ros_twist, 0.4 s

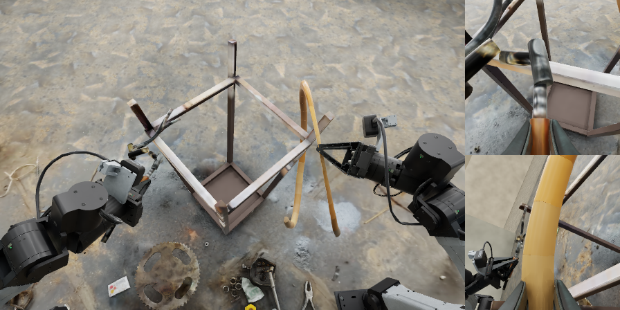R 290 -226 582, 54 83 -15, 36 -38 -85, 20. L 273 168 513, 74 -45 -50, -54 -84 -6, 13. Camera 1 2 1088, 49 -6 -87, -8 -100 2

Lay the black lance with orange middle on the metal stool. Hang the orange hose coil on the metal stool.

right_twist: {linear: {x: 0.005, y: 0.026, z: -0.090}, angular: {x: 0.11, y: -0.01, z: 0.00}}
right_gripper: {position: 0.000}
left_twist: {linear: {x: 0.068, y: -0.098, z: -0.004}, angular: {x: 0.04, y: 0.05, z: -0.04}}
left_gripper: {position: 0.000}
